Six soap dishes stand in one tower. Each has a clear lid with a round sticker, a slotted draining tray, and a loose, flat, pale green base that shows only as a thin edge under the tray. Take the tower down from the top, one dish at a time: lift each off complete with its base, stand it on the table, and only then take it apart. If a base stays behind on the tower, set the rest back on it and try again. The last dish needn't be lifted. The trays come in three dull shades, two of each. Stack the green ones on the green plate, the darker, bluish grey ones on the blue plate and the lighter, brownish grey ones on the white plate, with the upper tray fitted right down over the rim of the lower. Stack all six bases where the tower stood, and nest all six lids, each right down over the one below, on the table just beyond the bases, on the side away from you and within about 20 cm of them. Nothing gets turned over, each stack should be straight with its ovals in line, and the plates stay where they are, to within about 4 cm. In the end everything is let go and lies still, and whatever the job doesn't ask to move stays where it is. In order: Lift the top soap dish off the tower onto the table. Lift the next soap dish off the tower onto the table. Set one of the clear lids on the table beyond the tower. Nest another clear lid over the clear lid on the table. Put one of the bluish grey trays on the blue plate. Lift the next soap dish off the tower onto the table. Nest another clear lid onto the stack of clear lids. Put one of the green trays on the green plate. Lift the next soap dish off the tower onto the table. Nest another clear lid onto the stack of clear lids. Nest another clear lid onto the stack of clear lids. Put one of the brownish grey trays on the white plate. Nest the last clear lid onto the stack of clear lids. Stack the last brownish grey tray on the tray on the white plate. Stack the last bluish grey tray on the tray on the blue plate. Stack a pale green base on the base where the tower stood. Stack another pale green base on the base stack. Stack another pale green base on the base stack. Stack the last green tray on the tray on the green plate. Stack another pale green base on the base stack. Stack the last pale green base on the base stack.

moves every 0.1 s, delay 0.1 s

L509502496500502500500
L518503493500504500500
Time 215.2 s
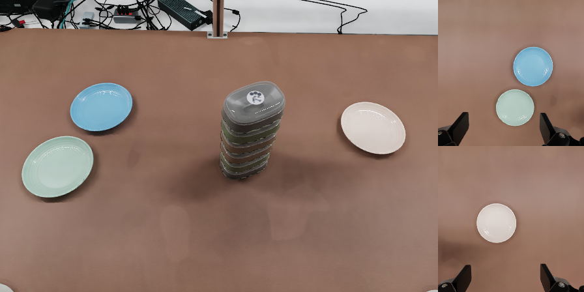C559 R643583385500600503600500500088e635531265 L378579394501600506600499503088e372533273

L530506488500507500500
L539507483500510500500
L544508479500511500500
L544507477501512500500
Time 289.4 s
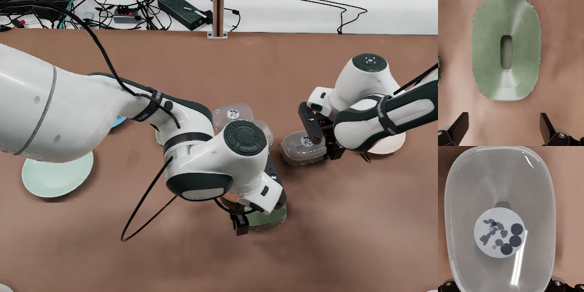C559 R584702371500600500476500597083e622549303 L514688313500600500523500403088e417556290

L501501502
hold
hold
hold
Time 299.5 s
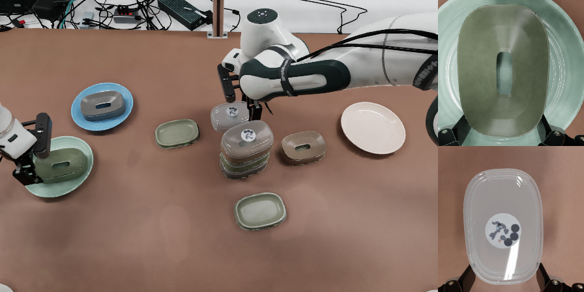C559 R527695399500600500476500597080e599579317 L376696346500600498523498403082e371535281

R501503500 L494500501
R501503500 L495500500
R501503500 L497501498
R501503500 L499501496
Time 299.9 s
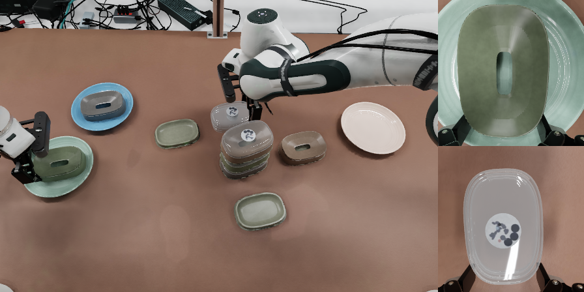C559 R527695399500600500476500597080e599579317 L375696347500600500523499403082e371535281

R501503500 L500501496
R501503500 L501500496
R501502500 L500499498
R501503500
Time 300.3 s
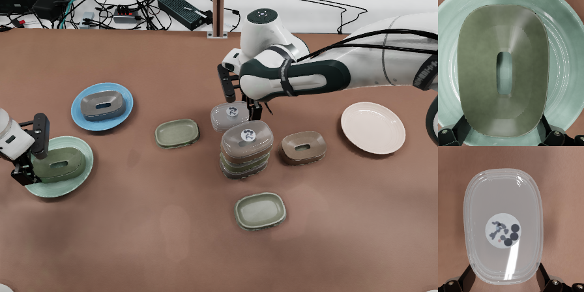C559 R527695399500600500476500597080e599579317 L374696346500600500524500403082e371535281

R501503500
R501503500
R501503500
R501502500
R501503500
R501503500
R501503500
R501503500
R501502500
R501503500
R501503500
R501502500500500500514 L500499500500500500514
R501502500500500500509 L500499500500500500506
R501502500500500500509 L500500499500500500506
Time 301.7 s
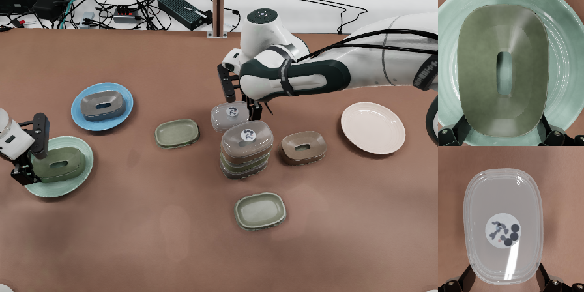C559 R527695399500600500476500597083e599579317 L374696346500600500524500403084e371535281

hold
hold
R499495500
R499493500
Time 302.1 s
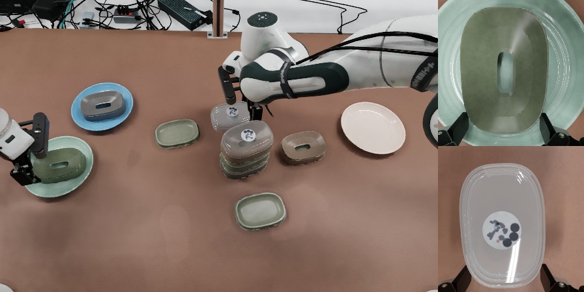C559 R528698399500600500477500597088e599580318 L374696346500600500524500403088e371535281

R499494499
R500496498
R501497497
R502498497
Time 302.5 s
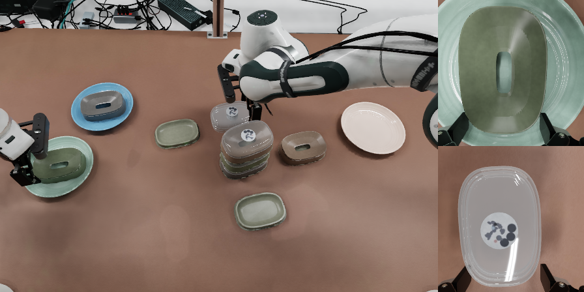C559 R527697400500600500477500597088e599580318 L374696346500600500524500403088e371535281

R502498497
R502498497
R510493497 L494496497
R518489498 L487493495
R522477497 L484481494
R525467494 L484471494
R527462485499497500500 L487465494
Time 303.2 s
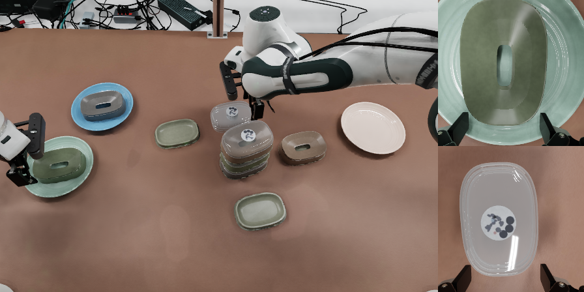C559 R530693401501600501478499597088e600577317 L372694345500600500525500403088e370534278

R526461475499495501500 L491463495
R526463465498493501500 L496473495
R527466460498492501500 L499484495
R525469458498491501500 L500494495
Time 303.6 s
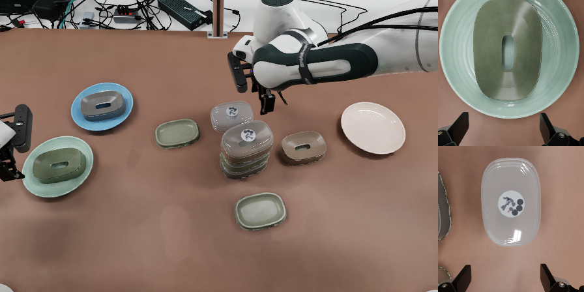C559 R535682397502600501475499597088e605567313 L369685345499600501525501403088e371531268

R523470457498492502500 L501500496
R520471457499492503500 L501502499
R517471456499492503500
R512472455499492504500 L501500502
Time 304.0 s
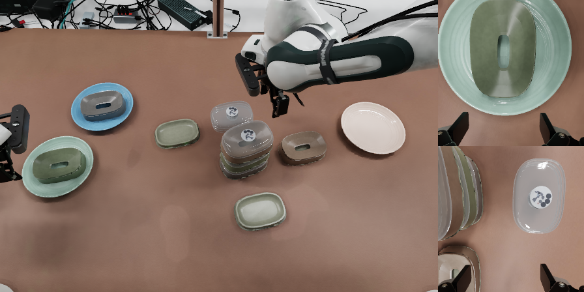C559 R541673387504600501469500595088e610555305 L369684343500600501524501403088e371531265

R508474457499493504500 L500500502
R504480465499494504500 L500500503
R503484470499495504500 L500500503
R501488475498496505500 L501500503
